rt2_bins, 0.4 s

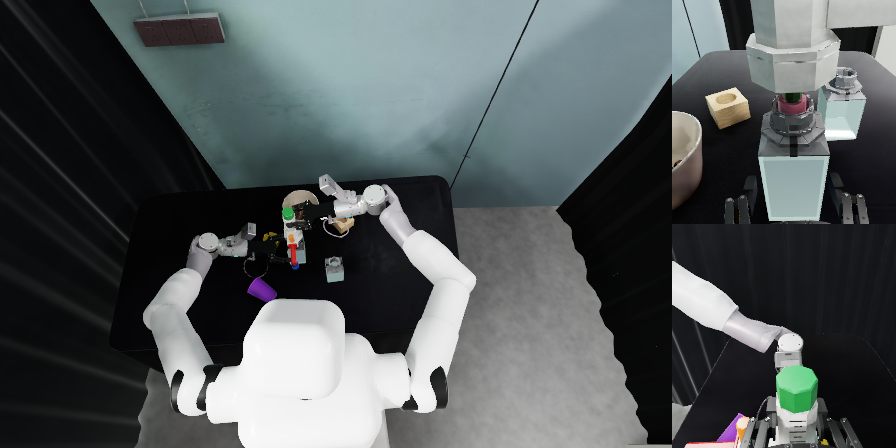R 493 77 273, -10 97 -22, 99 10 -1, 35. L 490 107 64, 9 -95 -30, -100 -10 0, 71. Camera -96 -48 1296, 49 -1 -87, -1 -100 1

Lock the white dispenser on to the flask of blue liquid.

0 128 128 141 128 128 128 255 128 128 128 128 128 128 3
